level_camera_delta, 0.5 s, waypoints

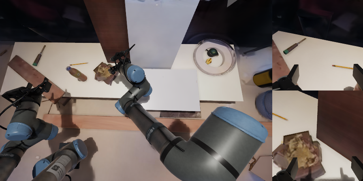R -155 690 333, -49 70 52, 79 9 61, 88. L -570 579 181, -30 43 85, 95 0 33, 87. Camera 842, -2 98 21, 100 2 0

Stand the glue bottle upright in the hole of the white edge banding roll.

R310516444526465518501 L500500500500500500499
